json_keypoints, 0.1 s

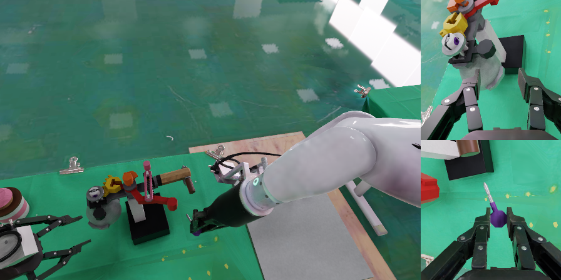R 460 -114 153, 20 37 -91, -5 -92 -39, 21. L 481 140 193, 47 -69 -56, -88 -30 -37, 49. Camera 220 -48 763, 63 -19 -75, -20 -98 7
{"right": {"points": [435.8, -159.3, 261.4, 460.7, -95.5, 160.7, 458.6, -133.4, 144.6]}, "left": {"points": [424.9, 222.7, 260.2, 450.4, 129.9, 180.5, 511.2, 150.5, 206.0]}}

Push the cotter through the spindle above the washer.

{"right": {"points": [435.5, -135.3, 274.2, 459.2, -73.7, 173.0, 457.2, -98.2, 161.3]}, "left": {"points": [425.1, 220.3, 259.6, 447.0, 132.7, 173.1, 509.6, 149.1, 201.0]}}
